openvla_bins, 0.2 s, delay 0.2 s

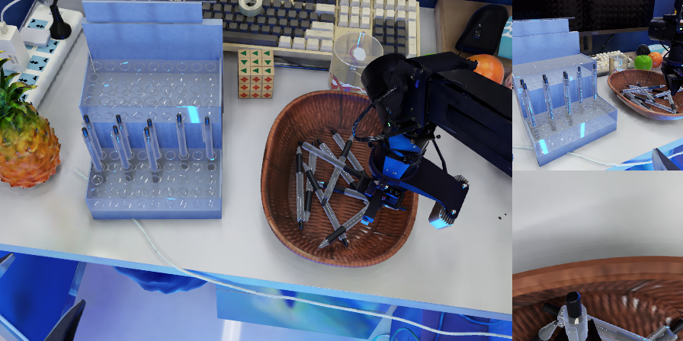R 173 42 806, -4 55 84, -49 72 -49, 9. L -216 115 560, 52 -69 50, 85 46 -25, 88. Camera 724, 4 -55 -83

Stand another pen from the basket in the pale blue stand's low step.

128 124 121 128 128 128 0 128 128 128 128 128 128 255
